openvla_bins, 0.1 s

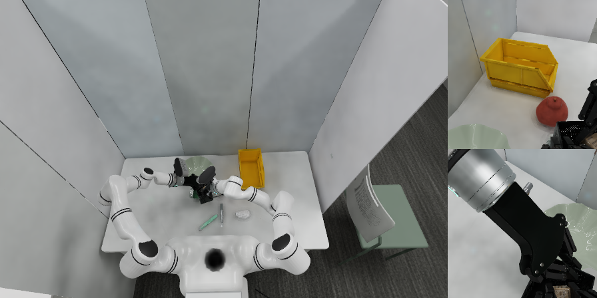R -99 202 1287, -43 17 89, 64 -64 43, 21. L -111 178 1316, 70 17 69, 34 77 -54, 3. Camera 1371, -1 -57 -82

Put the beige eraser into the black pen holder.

128 128 128 128 127 129 132 128 128 128 128 128 128 0
